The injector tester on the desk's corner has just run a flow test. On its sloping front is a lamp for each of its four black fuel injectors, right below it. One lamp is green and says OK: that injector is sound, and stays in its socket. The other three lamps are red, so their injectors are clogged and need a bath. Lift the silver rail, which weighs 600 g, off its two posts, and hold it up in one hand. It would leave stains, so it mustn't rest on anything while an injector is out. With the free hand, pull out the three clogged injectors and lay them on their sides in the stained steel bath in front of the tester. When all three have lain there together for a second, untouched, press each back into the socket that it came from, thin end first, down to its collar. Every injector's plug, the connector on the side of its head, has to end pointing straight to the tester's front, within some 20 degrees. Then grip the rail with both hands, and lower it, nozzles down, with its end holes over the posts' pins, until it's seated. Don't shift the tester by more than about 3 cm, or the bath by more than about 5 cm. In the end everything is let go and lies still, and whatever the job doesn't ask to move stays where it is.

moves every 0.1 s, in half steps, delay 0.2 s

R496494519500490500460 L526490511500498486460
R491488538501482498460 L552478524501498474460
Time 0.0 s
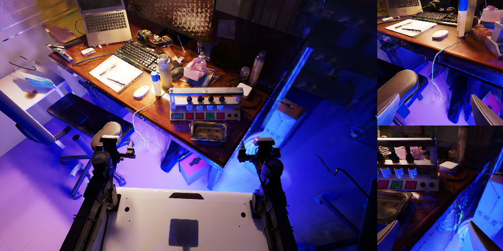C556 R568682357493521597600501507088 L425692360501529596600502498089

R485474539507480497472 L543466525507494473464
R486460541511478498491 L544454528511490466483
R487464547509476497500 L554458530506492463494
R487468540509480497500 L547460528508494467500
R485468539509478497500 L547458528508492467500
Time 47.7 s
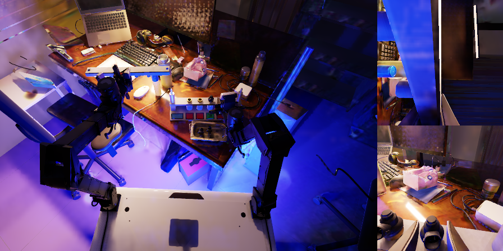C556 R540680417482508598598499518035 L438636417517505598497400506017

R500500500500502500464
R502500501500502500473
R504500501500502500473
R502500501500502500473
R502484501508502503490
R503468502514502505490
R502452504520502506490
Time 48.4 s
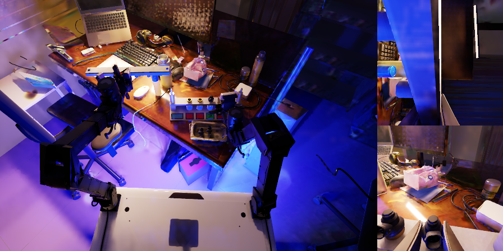C556 R540680417482508598598499518027 L438636417517505598497400506017

R501438506524502507490
R502422501508502503490
R501418498488500496490
R497432483478502497490
R492474465470502498490
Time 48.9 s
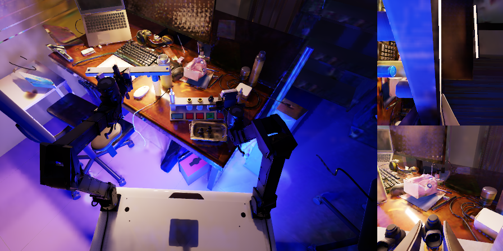C556 R540667418483503599599499517027 L438636417517505598497400506017

R490506452463504501490
R487516445461504504490
R487526442458506505490
R488526440458508505490
R489524439461508504490
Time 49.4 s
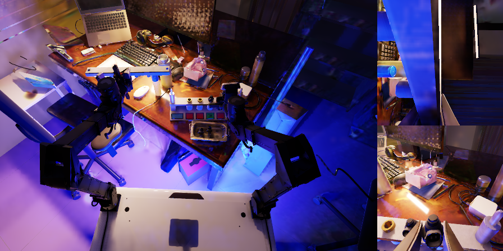C556 R539667407488531594599503512027 L438636417517505598497400506017

R490524437461508504490
R491526440458508505490
R491526440458508505490
R493530444458508505490
R493534447461510504490
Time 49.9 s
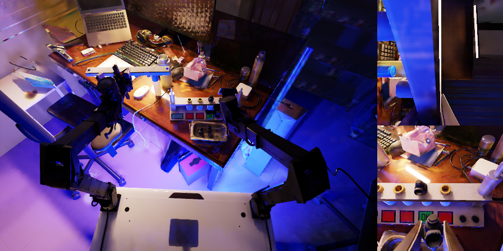C556 R536673394492560580600507504027 L438636417517505598497400506017

R493542454461510504490
R494550459458508505490
R496550468459506506490
R496546475467506506490
R497538481472506505490
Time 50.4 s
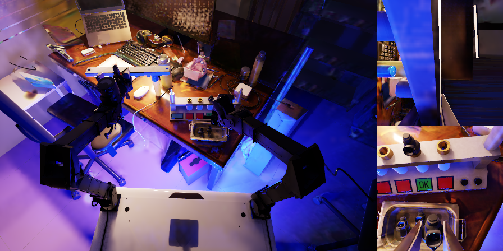C556 R535684384496582557600508495027 L438636417517505598497400506017

R496520488483502503490
R495516489488502504490
R497516491487502505490
R497518491485502504490
R497516491488502504490
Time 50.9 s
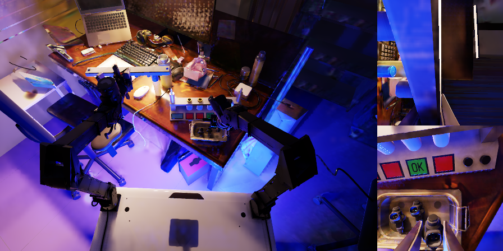C556 R536691382497589545599508490027 L438636417517505598497400506017

R497516491488502504490
R495514489488502504490
R497514491488502504490
R496508492491500503490
R496502495
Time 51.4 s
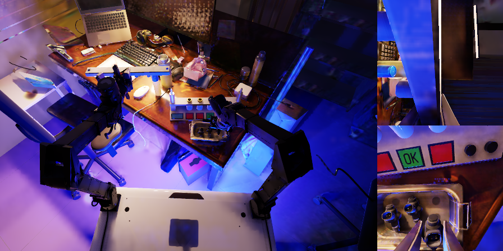C556 R536695381497593537599508488027 L438636417517505598497400506017

R496500495
R496500495
R496500495
R496500495
hold
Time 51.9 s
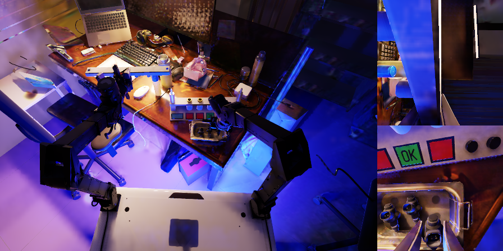C556 R536695380497593536599508488027 L438636417517505598497400506017

hold
hold
hold
R501516506501504496490
R502532511500508493490
R505540511497508491490
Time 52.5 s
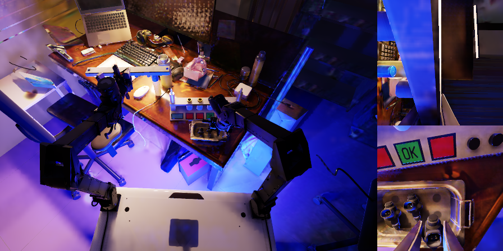C556 R535696380497594535599508487027 L438636417517505598497400506017

R504536505496504492490
R502530504495502494490
R502516504
R503512502498500496490
R502512504
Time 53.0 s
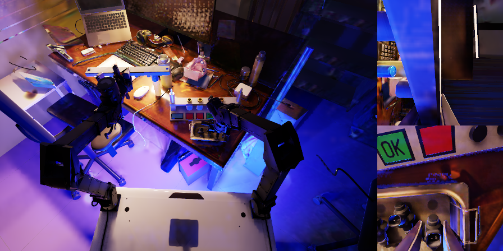C556 R536704381502595530599503483027 L438636417517505598497400506017

R503518502498500496490
R503518502498500496490
R503518502496500495490
R503516502
R503508502
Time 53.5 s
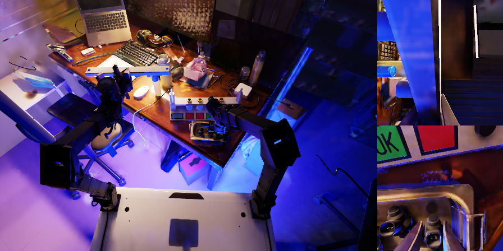C556 R536707381503596528599501483027 L438636417517505598497400506017

R503508502
R503508502
R503508502
R503508502
R503508502
R502506501
R500506500
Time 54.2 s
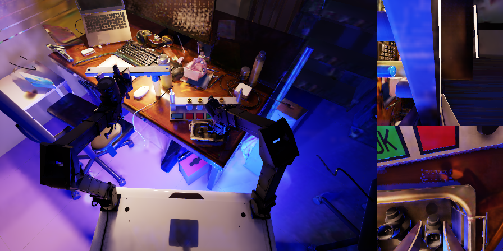C556 R536707381504596528599501483027 L438636417517505598497400506017

R502506501
R502506501
R502506501
R502506501
R502506501
R500504500500500500514
R500500500502500501509
R500500500500500500506
R501494498
R501478496503500502500
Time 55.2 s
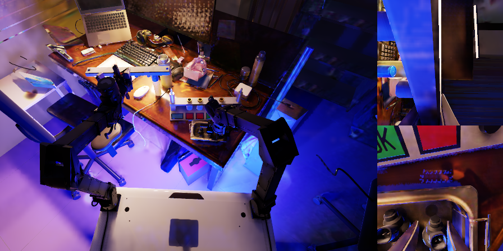C556 R536708381504596528599501483036 L438636417517505598497400506017

R500462493509500504500
R500452490511498505500
R501452491511498505500
R502452494511500505500
R503448495513500506500
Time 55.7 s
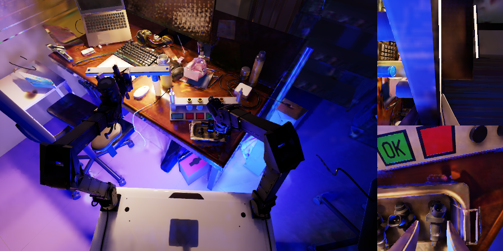C556 R536701381501594534599505484036 L438636417517505598497400506017

R502466497508500503500
R502484497
R502494497
R502494497
R502494497
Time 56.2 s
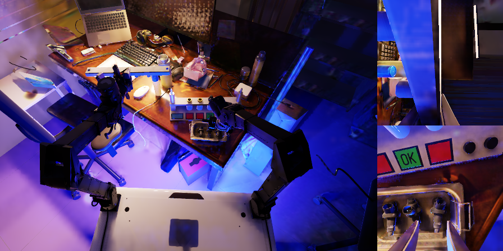C556 R536695381498592539598509484036 L438636417517505598497400506017

R502494497
R501494498
R500494500
hold
hold
hold
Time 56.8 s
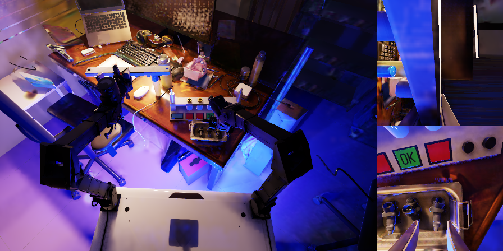C556 R536695380498592539598508484036 L438636417517505598497400506017

hold
R500506503489502502500
R501510506477504501500
R500518503469504503500
R502522497464504502500
R500516493476502503500
R500516493476502503500
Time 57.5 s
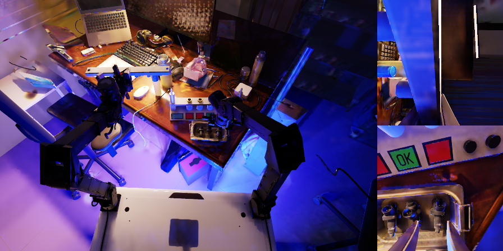C556 R536696383499597525598506481036 L438636417517505598497400506017

R498514499472504502500
R498516496476504503500
R501510491486502502500
R499504492493500503500
R498504496
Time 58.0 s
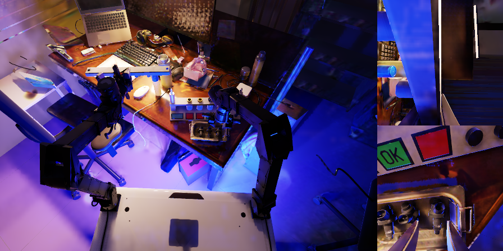C556 R536699382499599511597504478036 L438636417517505598497400506017

R498506496
R498506496
R500504497
hold
hold
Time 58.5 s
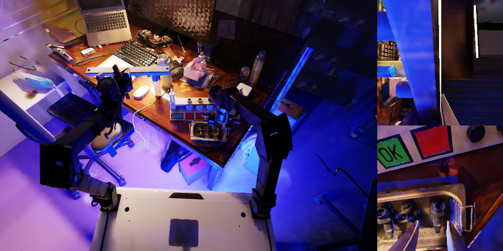C556 R536699382498600509597504477036 L438636417517505598497400506017

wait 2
R502514501
R503526502499498502500
R503520502
R500518503497498500500
R498520503496500499500
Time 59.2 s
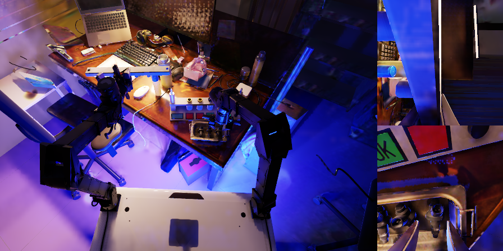C556 R537703382497600508597504477036 L438636417517505598497400506017

R499520502494500498500
R498508503
R499508502
R500512500498500499500
R500516500497500498500
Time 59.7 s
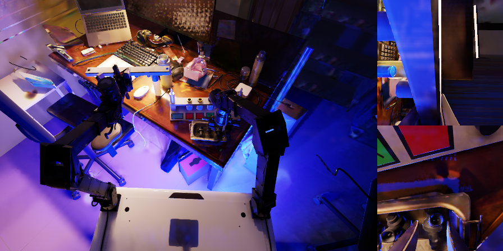C556 R537706382498600504597503478036 L438636417517505598497400506017

R500516500496500499500
R499510502
R498504503
hold
hold
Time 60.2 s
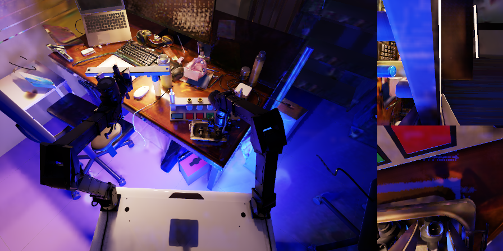C556 R537709381499600501597501477036 L438636417517505598497400506017

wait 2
R500498503501500498464
R500500503501500498464
R502500501500500497473
R503500500501500498473
R503500500500500500473
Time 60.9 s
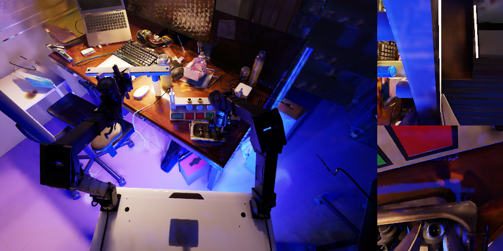C556 R537709382499600502597501477027 L438636417517505598497400506017

R502484497504500501490
R501468496508500503490
R501456496511500505490
R499456494511500505490
R499442494517500507490
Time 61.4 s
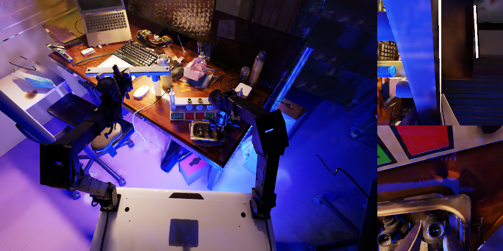C556 R537705382497600506597504477027 L438636417517505598497400506017

R500428497523500506490
R500424503533500498490
R503432507537500489490
R506436512540502484490
R509436516541504483490
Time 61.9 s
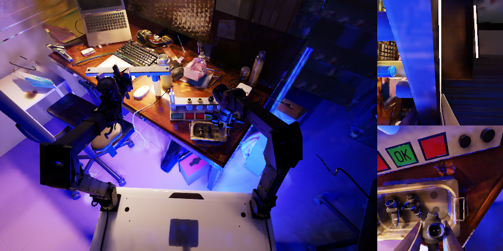C556 R537689381498597526598508480027 L438636417517505598497400506017

R508444520542504485490
R506450523544504486490
R505458531545504488490
R505460535547504489490
R505464538547502489490
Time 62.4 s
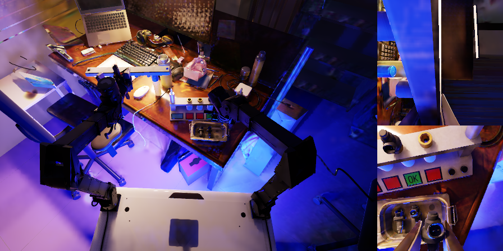C556 R539676385511581558598501480027 L438636417517505598497400506017

R504466539547500492490
R503468541549500493490
R502466543549500493490
R501464544550500491490
R501462544552500492490
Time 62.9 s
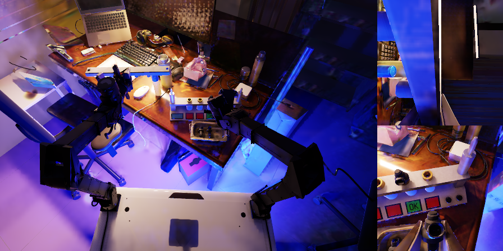C556 R541671392516556581598499481027 L438636417517505598497400506017

R502462543551500494490
R501462540551500494490
R501464540549500493490
R504460539551502494490
R504460544551500494490
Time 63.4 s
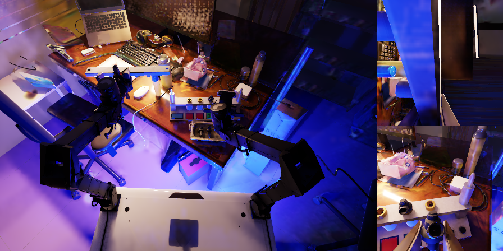C556 R541667399518527595598497482027 L438636417517505598497400506017

R503460548551500494490
R500470559537498496490
R496478558524496500490
R495484553516496501490
R494490540512496501490
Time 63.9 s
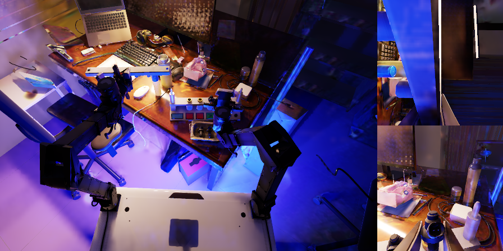C556 R542664411520499598598497480027 L438636417517505598497400506017

R494500523509496501490
R495506511506496502490
R495508507505496503490
R495504507505496503490
R495502507506498502490
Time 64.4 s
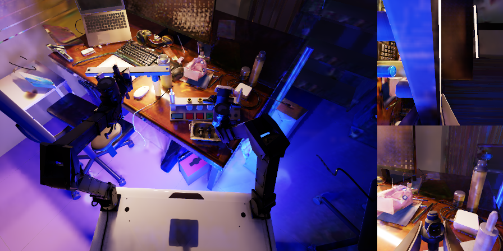C556 R542668417519498598598496481027 L438636417517505598497400506017

R494502505508498503490
R495500504508498503490
R497500505505498503490
R497494505505496503490
R496490502506496502490
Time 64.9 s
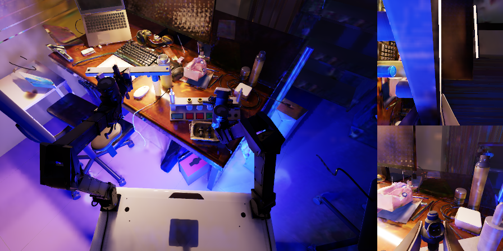C556 R542671418519497598598496481027 L438636417517505598497400506017

R496490502506498502490
R494488501505498503490
R496488499505498503490
R497488500505498503490
R497490500506498502490
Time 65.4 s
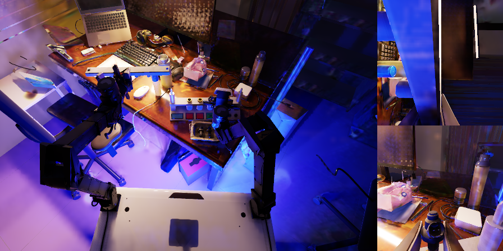C556 R542672418520497598598497480027 L438636417517505598497400506017

R497492500
R497496500
hold
hold
hold
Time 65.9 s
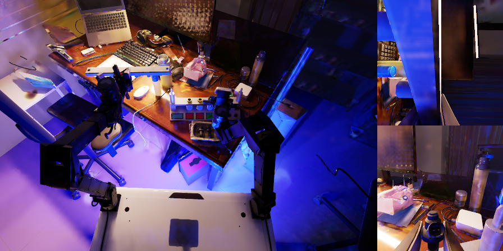C556 R542670418519495598598498481027 L438636417517505598497400506017

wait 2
R500508500497498500507
R500516500
R500524500
R501528498
R501524498
R501522498
R500516493487500505500
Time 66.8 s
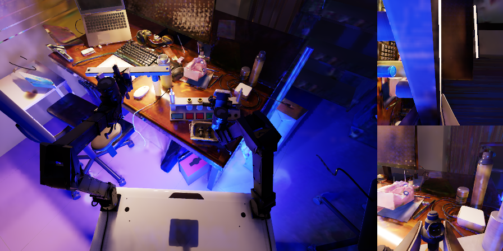C556 R541675418518496598598497482027 L438636417517505598497400506017

R500510490473500508500
R502510487465502508500
R499516484461502507500
R499522487469502505500
R501528488476502503500
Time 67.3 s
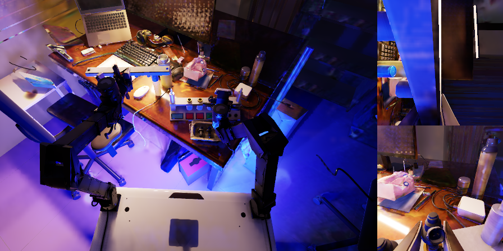C556 R541676417517514598599499483027 L438636417517505598497400506017

R501532491480502501500
R501534491480500501500
R501534491480500501500
R503530492480500501500
R503528492484500499500
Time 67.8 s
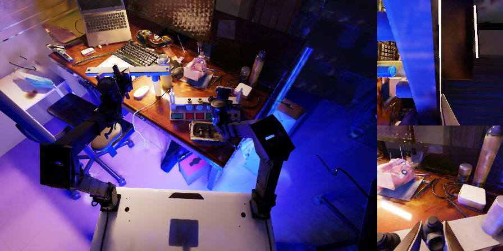C556 R541679417517525595598501482027 L438636417517505598497400506017

R501528491487500498500
R501526491490500498500
R501526491490500498500
R501526491491500496500
R501526491491500496500
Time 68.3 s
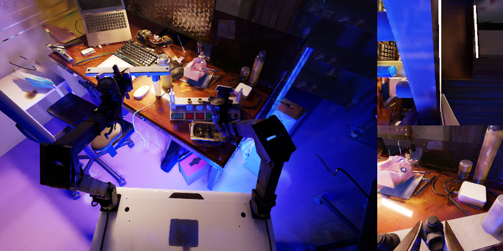C556 R541679418517528595598502482027 L438636417517505598497400506017

R501524491491500496500
R501522491491498496500
R500520493492498497500
R500518493492500497500
R502516494493500495500
R502512497
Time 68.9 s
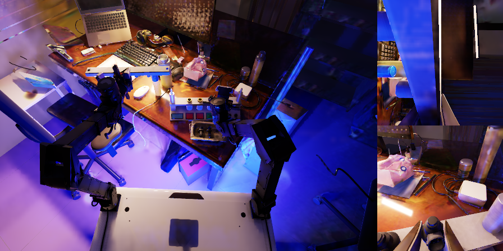C556 R541681417517530594598501482027 L438636417517505598497400506017

R502506497
R502506497
R502506497
R502506497
R502506497
R502506497
R502506497
R502506497
R502506497
R502506497
R502512497497500498490
R502518497
R501524496496500495490
R502526494495502494490
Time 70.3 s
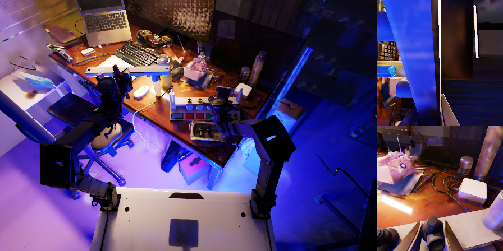C556 R541682417517530594598501482027 L438636417517505598497400506017

R500528493493502495490
R500528493492500494490
R500528493492498494490
R500528493491498496490
R499526494491498496490
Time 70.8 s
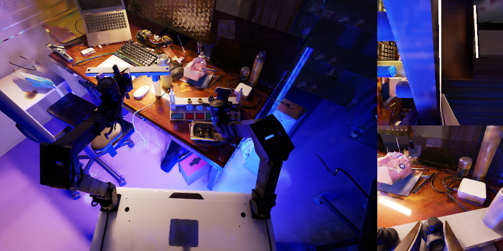C556 R541682417518529594598501481027 L438636417517505598497400506017

R500528493491498496490
R502528494491498496490
R502528494491498496490
R502526494491498496490
R502528494491498496490
R502528494491498496490
R502528494491498496490
R502528494491498496490
R502528494491498496490
R501510496494498498514
R500492500500500500508
R501480506
R495480507505498503500
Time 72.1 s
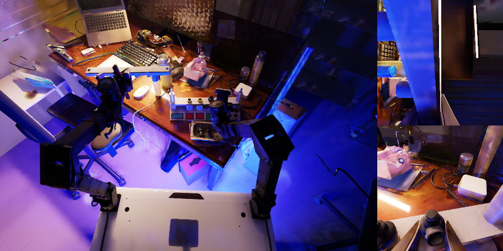C556 R542684416519532593598498481036 L438636417517505598497400506017

R492472490505496503500
R489464473507494505500
R482452456507492505500
R478440451505492506500
R480436462507496507500
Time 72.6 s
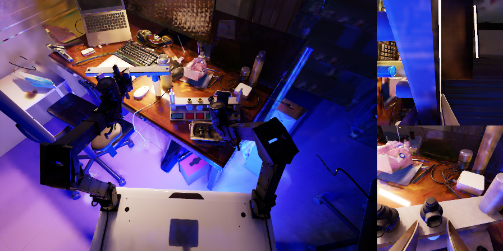C556 R539683408514537592599496486035 L438636417517505598497400506017

R472452471495498511500
R463468472482500512500
R456474472474502513500
R453478472471502514500
R452482471471500514500
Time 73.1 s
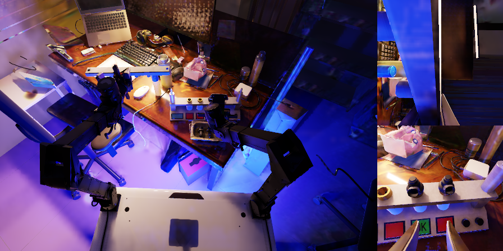C556 R532681399510552585599495491035 L438636417517505598497400506017

R452486471469500513500
R451488473469500513500
R449490475468500514500
R455494481468500514500
R461500485468498514500
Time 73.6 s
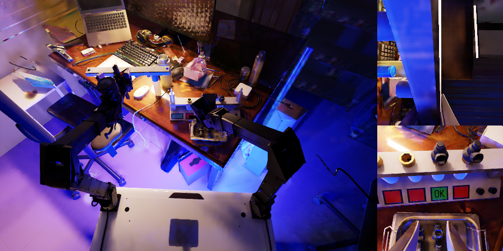C556 R521684389507578562600496494035 L438636417517505598497400506017

R469508493471498514500
R474512499471498514500
R481514506473498515500
R485512511478498514500
R487508515486496512500
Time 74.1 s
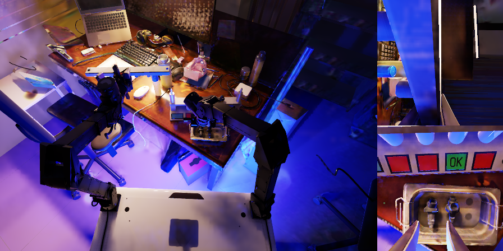C556 R516692382502595532600500496035 L438636417517505598497400506017

R486494520498496510500
R484490523500498510500
R485492526500498510500
R487498522498498510500
R488498524498498510500
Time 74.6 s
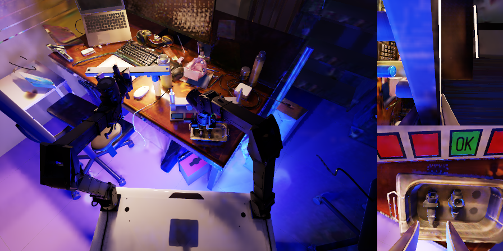C556 R516697381499598517600502498035 L438636417517505598497400506017

R486498524498498510500
R486496524500498510500
R487490525506498509500
R486484527511498508500
R485482529513500509500
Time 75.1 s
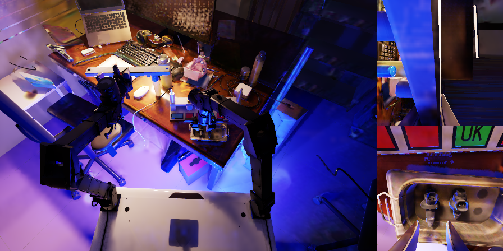C556 R517700380497600507600503498035 L438636417517505598497400506017

R487482530513500509500
R487484530513500509500
R487484530514500507500
R490484522511500505500
R495488514508500503500
